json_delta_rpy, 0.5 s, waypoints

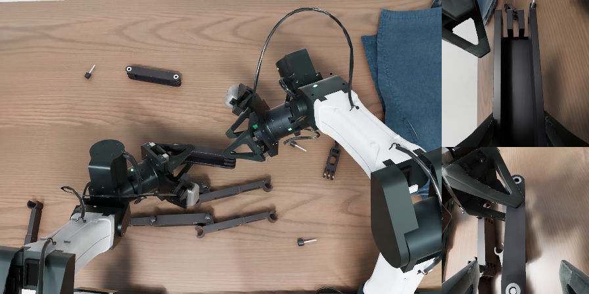R 315 11 134, -17 84 -51, 86 -13 -49, 57. L 302 96 104, 53 -75 -40, -51 9 -85, 33. Camera 30 19 907, 34 1 -94, -2 -100 -2

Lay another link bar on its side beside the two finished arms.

{"right": {"position": {"x": -11.8, "y": 29.5, "z": -17.9}, "rotation": {"roll": -1.6, "pitch": 0.8, "yaw": -0.8}}, "left": {"position": {"x": 1.0, "y": -0.1, "z": 1.1}, "rotation": {"roll": -0.2, "pitch": -0.2, "yaw": 0.0}, "grip": 0.24}}
